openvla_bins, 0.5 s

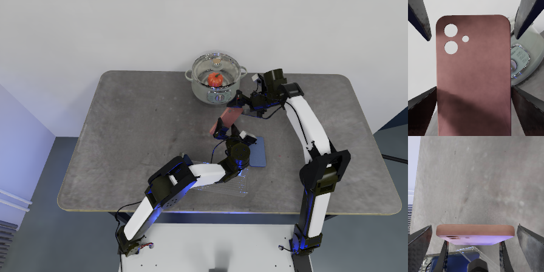R 124 -103 876, -71 16 69, 70 23 67, 87. L 87 -50 897, -21 -83 51, 70 24 67, 74. Camera 925, 1 -52 -86

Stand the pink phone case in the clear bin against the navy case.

128 128 129 127 130 129 96 128 128 128 128 128 128 95
